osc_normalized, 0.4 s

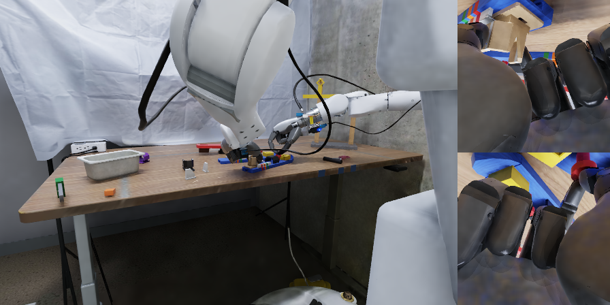R 438 -17 41, -9 24 -97, -92 -40 -1, 0, tips -60 -160 214, -61 -166 213, -31 -144 124, -10 -148 122, 4 -150 111. L 392 110 35, 18 -58 -80, 96 30 0, 32, tips -51 141 226, -51 185 228, -23 143 133, -3 147 129, 11 154 117. Camera -321 512 228, 90 -39 -20, -40 -92 0

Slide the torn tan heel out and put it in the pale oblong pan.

[-0.001, 0.002, 0.000, 0.000, 0.000, 0.000, 1.00, 0.000, 0.000, 0.000, 0.000, 0.000, 0.000, 0.000, 0.000, 0.000, 0.000, 0.000, 0.000, 0.000, 0.000, 0.000, -0.029, 0.081, 0.002, 0.000, 0.000, 0.000, 1.00, 0.000, 0.000, 0.000, 0.000, 0.000, 0.000, 0.000, 0.000, 0.000, 0.000, 0.000, 0.000, 0.000, 0.000, 0.000]
